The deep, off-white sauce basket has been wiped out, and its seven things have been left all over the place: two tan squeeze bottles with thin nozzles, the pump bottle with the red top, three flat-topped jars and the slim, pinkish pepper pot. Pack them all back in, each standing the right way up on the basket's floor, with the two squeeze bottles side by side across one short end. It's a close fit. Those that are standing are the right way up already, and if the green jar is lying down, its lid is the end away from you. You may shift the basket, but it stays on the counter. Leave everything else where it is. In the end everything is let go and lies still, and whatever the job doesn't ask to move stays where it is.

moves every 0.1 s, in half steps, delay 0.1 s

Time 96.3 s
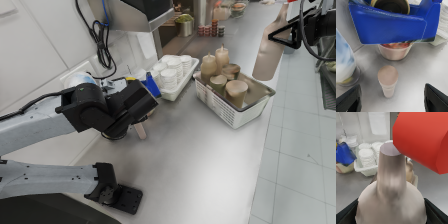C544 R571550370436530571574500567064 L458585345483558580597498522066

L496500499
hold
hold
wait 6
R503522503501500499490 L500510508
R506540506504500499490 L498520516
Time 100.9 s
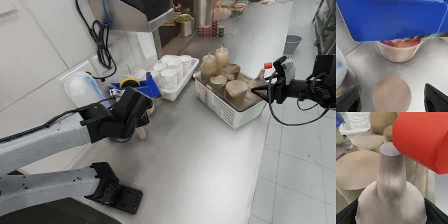C544 R570598371437530571575500567064 L455600354482558579598501522066

hold
R501528493489502500490
R504556487476504501490
R503554486476504501519 L499500499500500500460
R503552486477504503519 L499500499500500500460
R503552486477504503517 L499500499500500500460
R503552486477504503500 L500500500500500500468
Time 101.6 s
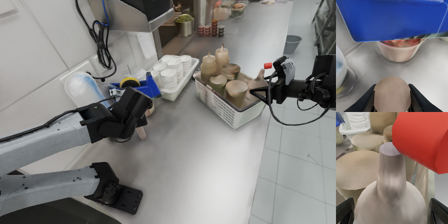C544 R570598371437530571575500567082 L455600354482558579598501522032

R503554486476504501500 L500500500500500500468
R503554486476504501500 L500500500500500500468
R513536473477504503500 L501476501501498499490
R522510462482502501500 L504450504
R533482451486502503516 L525422509497494500490
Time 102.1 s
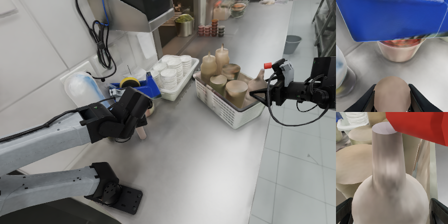C544 R571601371437533571575502566082 L455600354481559579597502522032

R539464440486500503516 L549400519496490499490
R546462449491500506509 L569410522497486497490
R541464462496498507500 L569440519497484503490
R538472473496496510500 L562460512496482507490
R526476480497496508500 L532464507501484504490
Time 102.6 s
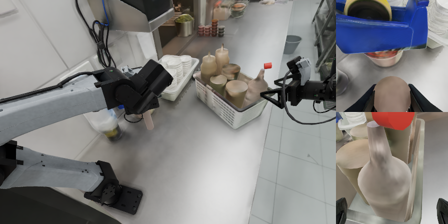C544 R579598365439536570577508563098 L468587357478563574597505524032

R528470489501498504500 L538462510506484503490
R531470495506502503500 L547466507507484504490
R541468496506504503500 L571464512506486506490
R537470497506504500500 L556470512507488504490
R528456489507506499500 L549468507508488503490
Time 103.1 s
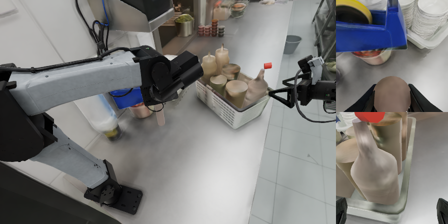C544 R584597364440535571578511561098 L480583359472564572595509529032

R521444479509506497500 L549464505508490506490
R521432470509508497500 L571460506510492507490
R520440472507508496500 L548470506508494506490
R515442458506512497500 L541466502508496506490
R512446444503516497500 L538456499507500507490
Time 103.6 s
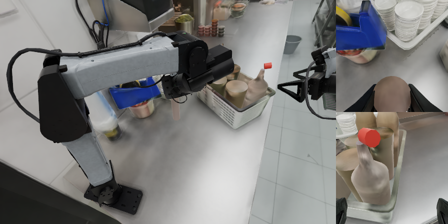C544 R589589362443532576581505558098 L496580361470563572594508532032

R513442434501518496500 L554448503507502504490
R513436439504518496500 L564448499507508504490
R513444445503516497500 L562452495507512504490
R510464448499516499500 L564450493507516504490
R510484459496512501500 L541462496507512507490
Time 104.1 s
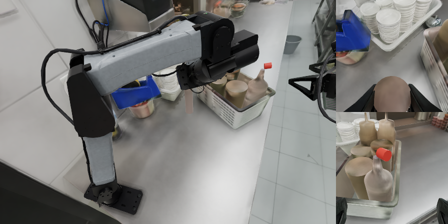C544 R590576353452529583586498551098 L510572360476563574596504528032

R507494473494510503500 L545464498507518507490
R506502483494506503500 L554466498506524509490
R507504487494506503500 L569462496507530504490
R506502486494504503500 L583460496507538501490
R506500486496504501500 L588462498507544501490
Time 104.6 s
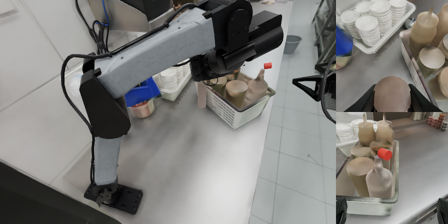C544 R590575350454529584588498548098 L521565358487562578599503515032

R504498487 L572470502506536500490
R503496492 L579472501506540497490
R501498496 L589470499504546496490
L600470497504554493490
L600472494503556492490
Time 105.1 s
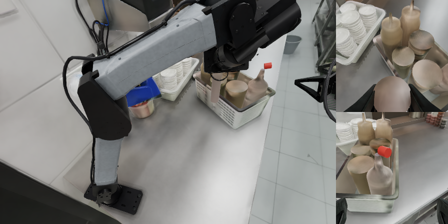C544 R591575348456530584588499547098 L533561358506560579599504490032

L579474492504544490490
L567476494504540490490
L559476495506536489490
L554474495504534487490
L547466496504530484490
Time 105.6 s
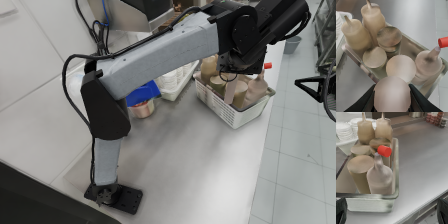C544 R591575348456530584588500547098 L545565356524562575594506465032

L538462499506524483490
L530462502506520483490
L527462504506518483490
L524462504506516483490
L524462504506514483490
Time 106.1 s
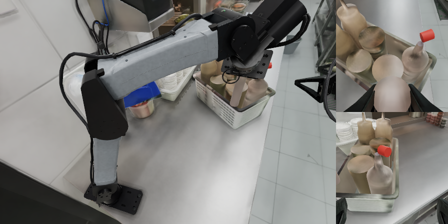C544 R591575348456530584588500547098 L550567355533563570588506453032

L524462504506514483490
L518460504506510483490
L513458504506508483490
L510458504504504484490
L508458503504504484490
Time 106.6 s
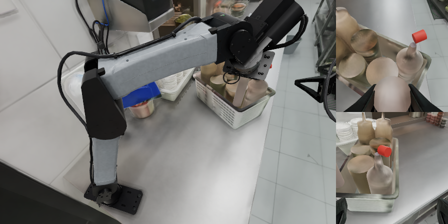C544 R591575348456530584588500547098 L553568355538562569585506448032

L507458504504502484490
L507458504504502484490
L504460504504502487490
L503466503503500489490
L503478500501500493490
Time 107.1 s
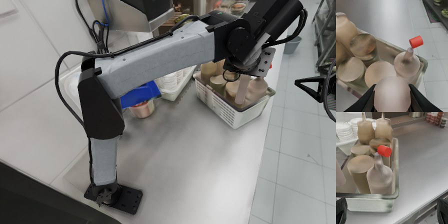C544 R591575348456530584588500547098 L553566356540561569585503447032

L503488500
L503494500
L503494500
hold
hold
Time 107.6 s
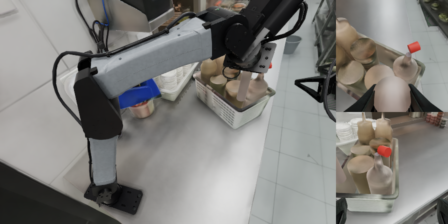C544 R591575348456530584588500547098 L553563356542559569585501447032

L500506500
L500510500
L500508500
L500508500
L500508500
L500508500
L500508500
L500508500
L500508500
L500508500
L500508500
L503516503501498499490
L506526506501496496490
L507540507501494496490
L506540506503492494490
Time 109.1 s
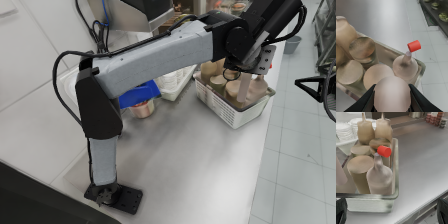C544 R591575348456530584588499547098 L554564356542559569585501447032

L507538507504490490490
L507542507504488487490
L506552509506488486490
L506558506506490486490
L506542506506492486490
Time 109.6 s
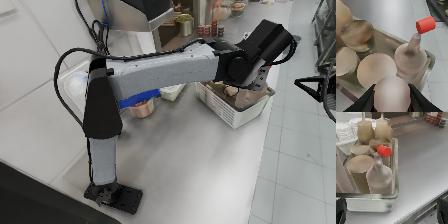C544 R591575348456530584588499547098 L554578357538560570587502451032

L506532503507494487490
L507524501507494487490
L503530500507496490490
L501532499504496493490
L503520497504498493490
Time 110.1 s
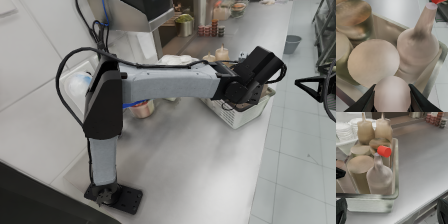C544 R591575348456530584588499547098 L554592357537560571588501452032

L503514497504498493490
L503514497504498496490
L500518497
L500518497
L499524496
